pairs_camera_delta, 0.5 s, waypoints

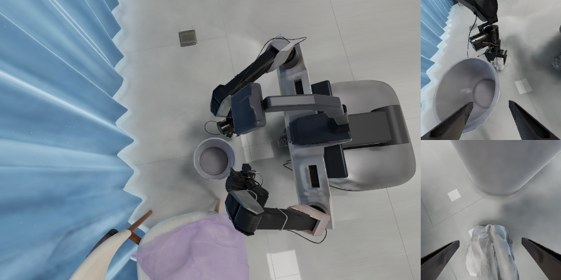R 120 -48 1243, -8 32 94, -93 -37 5, 93. L 131 143 974, -18 -32 93, 97 7 22, 54. Camera 1298, 0 -15 -99

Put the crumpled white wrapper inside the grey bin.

R: position x=+0 y=+0 z=+18 rotation rx=+0.1 ry=+0.3 rz=-0.1 grip=+1 | L: position x=+0 y=+22 z=-23 rotation rx=-2.4 ry=-0.5 rz=-2.1 grip=+1
